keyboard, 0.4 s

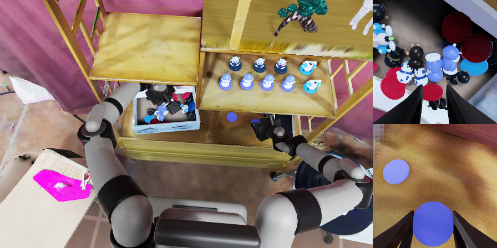R 308 1092 490, -37 68 63, 90 9 43, 43. L -87 1043 558, 2 100 -3, -80 0 -59, 26. Camera 1135, 1 91 41, 100 -1 0

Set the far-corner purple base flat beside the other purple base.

R> d4 f4 w8 l3 x5 L> a1 f5 w1 j1 x1
